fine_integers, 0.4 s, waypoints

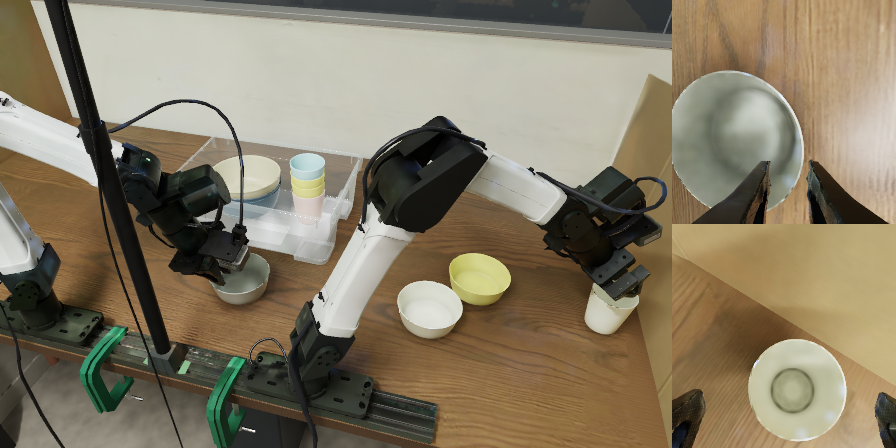R 291 -715 136, 37 -60 -71, -85 -53 0, 93. L 140 -38 92, 19 -34 -92, -98 4 -22, 23. Camera -438 -412 728, 76 21 -62, 27 -96 1
29124,-71454,13611,22828,-12598,9357,9280,13987,-3821,9246,20364,-21962,5887,2277

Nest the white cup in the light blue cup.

29152,-72192,12001,22921,-12783,9211,9320,13969,-3796,9234,20364,-21962,5889,2296
